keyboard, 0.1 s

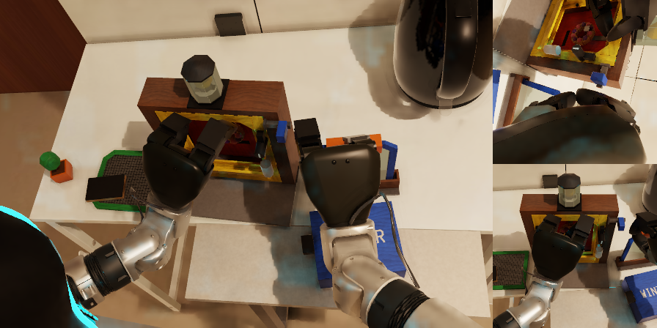R -26 548 327, -36 54 76, -22 -84 49, 0, tips -28 83 122, -23 90 119, -56 44 54. L -132 530 361, 53 15 83, 40 -91 -9, 0, tips 5 84 126, 0 88 129, 43 41 59. Camera 708, -17 86 48, 98 20 0

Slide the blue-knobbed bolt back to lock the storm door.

R> a5 w1
